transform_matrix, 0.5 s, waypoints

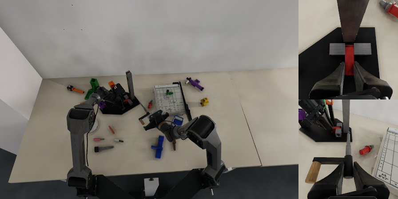R 345 -32 36, 74 44 -51, 51 -86 0, 17. L 481 137 -4, 25 -44 -86, -86 -52 1, 16. Camera -130 5 992, 53 -3 -85, -6 -100 0
right matrix: 0.440 0.508 0.741 0.345 0.254 -0.862 0.439 -0.032 0.861 -0.005 -0.508 0.036; gripper: 0.017
left matrix: 0.450 -0.856 0.253 0.481 -0.736 -0.516 -0.437 0.137 0.505 0.011 -0.863 -0.004; gripper: 0.016

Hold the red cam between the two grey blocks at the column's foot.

right matrix: 0.420 0.514 0.748 0.349 0.287 -0.857 0.428 -0.001 0.861 0.035 -0.508 0.004; gripper: 0.000
left matrix: 0.450 -0.856 0.254 0.481 -0.736 -0.516 -0.438 0.137 0.506 0.010 -0.863 -0.004; gripper: 0.000
